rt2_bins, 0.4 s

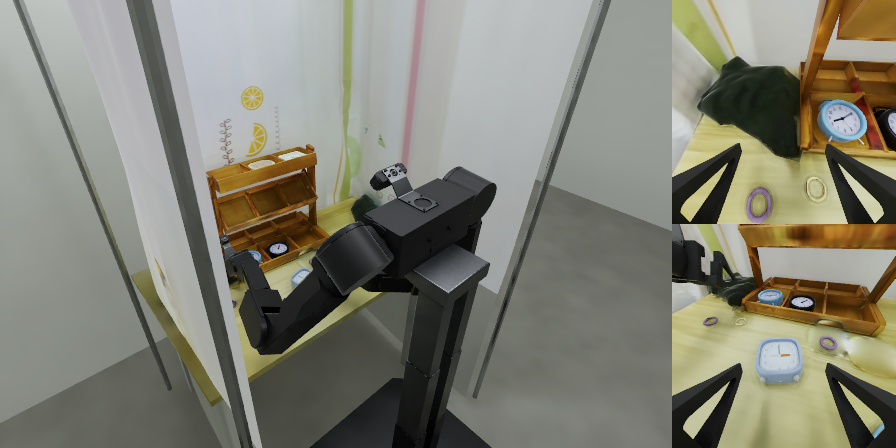R 518 -20 101, 89 22 -40, 23 -97 -2, 97. L 732 224 110, 79 -2 -61, -3 -100 0, 97. Base. Camera -352 649 1045, 63 -54 -56, -65 -76 0

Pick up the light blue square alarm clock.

0 135 137 97 126 133 132 4 128 128 128 128 128 128 6 128 128 128
